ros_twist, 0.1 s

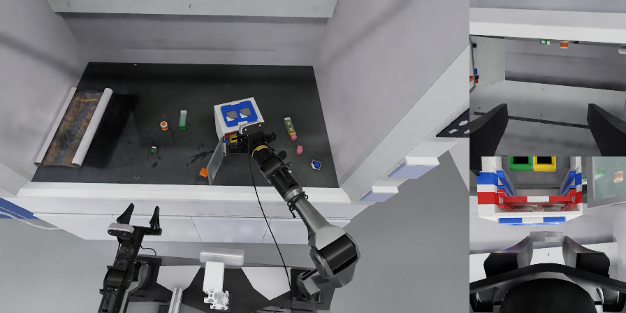R 436 -46 221, 83 39 -40, -41 91 3, 38. L 187 282 90, 99 -8 -7, 7 100 -7, 86. Camera -86 -37 940, 51 2 -86, 6 -100 1

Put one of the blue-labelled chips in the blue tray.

right_twist: {linear: {x: 0.130, y: 0.060, z: 0.107}, angular: {x: -0.06, y: -0.09, z: -0.11}}
right_gripper: {position: 0.000}
left_twist: {linear: {x: 0.000, y: 0.000, z: 0.000}, angular: {x: 0.00, y: 0.00, z: 0.00}}
left_gripper: {position: 0.086}
